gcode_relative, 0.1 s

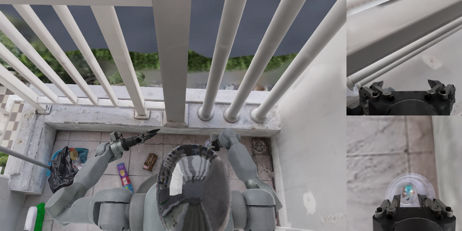R 390 -191 38, 11 15 -98, 99 -10 10, 37. L 368 128 396, 29 -92 26, -50 9 86, 96. Camera -4 30 1555, 37 2 -93, 1 -100 -1

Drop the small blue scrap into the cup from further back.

T1 G91 G1 X-0.4 Y-1.8 Z11.1 A0.0 B0.0 C0.0 S37.7
